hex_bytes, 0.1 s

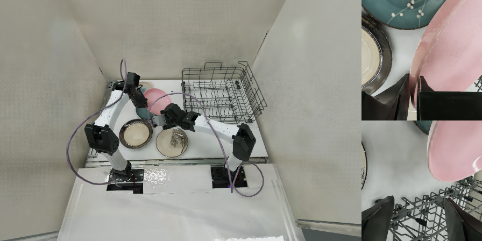R -51 763 483, -52 67 53, -13 -67 73, 55. L -206 743 546, 10 90 43, 85 -30 43, 8. Camera 952, 1 86 51, 100 -2 0

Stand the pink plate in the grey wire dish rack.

800800800800800800538800800800800800800FFF
